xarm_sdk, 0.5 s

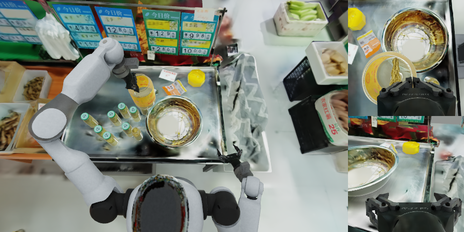R 307 -340 192, 80 22 -55, 27 -96 0, 102. L 542 170 436, -1 -21 -98, -100 1 1, 3. Camera 43 -29 1297, 38 0 -92, 2 -100 0
right.set_servo_cartesian([307.1, -340.0, 191.6, 179.9, -56.7, 15.8])
right.set_gripper_position(850)
left.set_servo_cartesian([542.3, 170.4, 435.8, 179.7, -12.3, -90.7])
left.set_gripper_position(25)

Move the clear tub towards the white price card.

left.set_servo_cartesian([623.5, 263.7, 425.3, 180.0, -12.0, -60.5])
left.set_gripper_position(0)
